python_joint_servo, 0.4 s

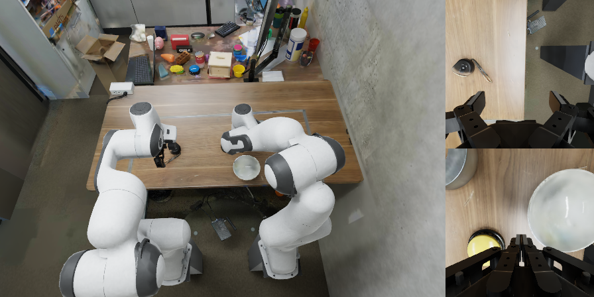R joints 8 5 10 -141 -3 145 66, 456 -100 118, 0 -1 -100, -100 1 0, 1. L joints 0 -39 0 -153 0 113 45, 334 249 297, -1 -1 -100, -100 0 1, 85. Camera -178 4 1250, 49 -1 -87, -5 -100 -1
right.servo_j([0.147, 0.085, 0.170, -2.458, -0.044, 2.536, 1.150])
right.gripper.move(0.001)
left.servo_j([0.002, -0.688, -0.001, -2.675, -0.007, 1.977, 0.783])
left.gripper.move(0.085)

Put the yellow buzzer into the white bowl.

right.servo_j([0.149, 0.128, 0.175, -2.415, -0.061, 2.540, 1.170])
right.gripper.move(0.041)
